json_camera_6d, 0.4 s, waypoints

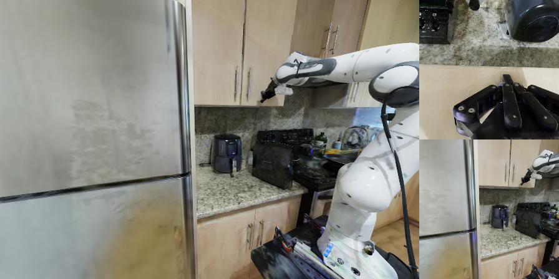R 414 -303 947, -26 51 82, -94 7 -33, 0. Camera 534, 0 -98 -22
{"arm": {"position": [0.414, -0.303, 0.947], "rotation": [0.225, 0.859, -0.459, -0.940, 0.068, -0.335], "gripper": 0.000}}

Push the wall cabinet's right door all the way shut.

{"arm": {"position": [0.433, -0.260, 0.920], "rotation": [0.309, 0.851, -0.425, -0.925, 0.164, -0.344], "gripper": 0.040}}
